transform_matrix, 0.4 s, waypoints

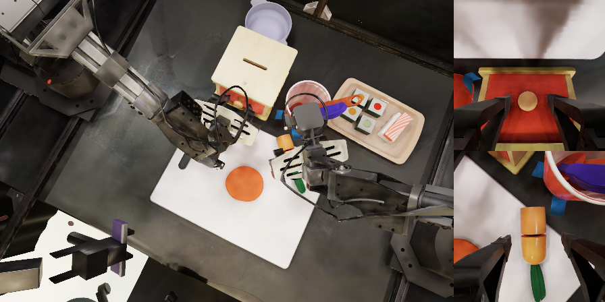R 48 -87 65, 35 31 -88, 66 -75 0, 57. L 95 72 55, 67 0 -74, 0 100 0, 44. Camera -137 -9 707, 18 8 -98, 43 -90 0
right matrix: 0.660 0.664 0.351 0.048 0.588 -0.747 0.309 -0.087 0.468 0.003 -0.884 0.065; gripper: 0.057
left matrix: -0.742 0.005 0.671 0.095 0.005 1.000 -0.001 0.072 -0.671 0.002 -0.742 0.055; gripper: 0.044

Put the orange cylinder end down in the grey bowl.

right matrix: 0.660 0.663 0.352 0.048 0.586 -0.748 0.312 -0.085 0.470 0.000 -0.883 0.066; gripper: 0.058
left matrix: -0.740 0.000 0.672 0.082 0.002 1.000 0.002 0.073 -0.672 0.003 -0.740 0.071; gripper: 0.045
